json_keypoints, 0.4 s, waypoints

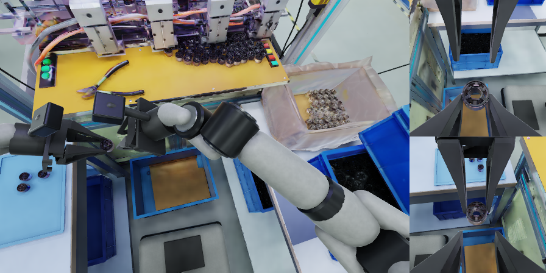R 437 73 270, 5 79 -61, 100 -6 1, 32. L 436 124 251, -3 -85 -52, -100 2 2, 25. Camera 268 -40 652, 37 -14 -92, -16 -98 9
{"right": {"points": [430.3, -21.3, 344.0, 410.7, 74.9, 270.3, 462.3, 71.7, 270.6]}, "left": {"points": [439.5, 226.3, 314.0, 413.9, 124.5, 251.6, 458.7, 123.6, 250.8]}}

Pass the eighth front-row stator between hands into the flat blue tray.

{"right": {"points": [438.8, -108.6, 351.7, 467.7, -15.3, 277.4, 510.9, -42.2, 277.9]}, "left": {"points": [389.3, 305.1, 274.7, 416.9, 204.7, 211.6, 453.0, 222.5, 211.8]}}
